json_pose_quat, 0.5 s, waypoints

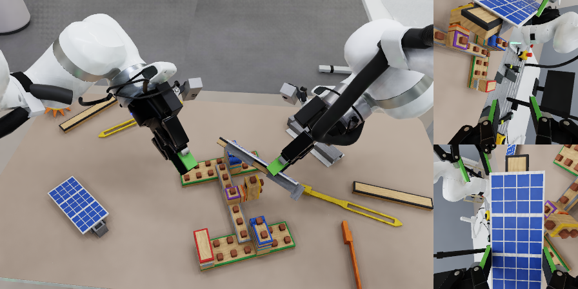R 410 -117 172, -48 69 -55, 56 -24 -79, 72. L 382 64 206, -62 -60 -50, -34 -37 86, 48. Camera 7 -29 738, 63 5 -77, 8 -100 0
{"right": {"position": [0.410, -0.117, 0.172], "rotation": [0.471, -0.785, -0.396, 0.067], "gripper": 0.072}, "left": {"position": [0.382, 0.064, 0.206], "rotation": [0.456, 0.802, -0.328, -0.201], "gripper": 0.048}}

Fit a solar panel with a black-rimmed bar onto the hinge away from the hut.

{"right": {"position": [0.440, -0.084, 0.181], "rotation": [0.370, -0.906, -0.187, -0.086], "gripper": 0.032}, "left": {"position": [0.278, 0.153, 0.225], "rotation": [0.361, 0.903, -0.057, -0.228]}}
